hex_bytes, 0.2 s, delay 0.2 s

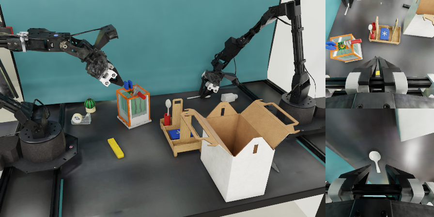R 188 608 1204, -42 91 -3, 5 -1 -100, 32. L -132 374 826, 65 71 27, 39 0 -92, 0. Camera 627, 0 49 87, 100 0 0

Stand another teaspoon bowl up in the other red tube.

7F97FF80480080080073E800800800800800800FFF
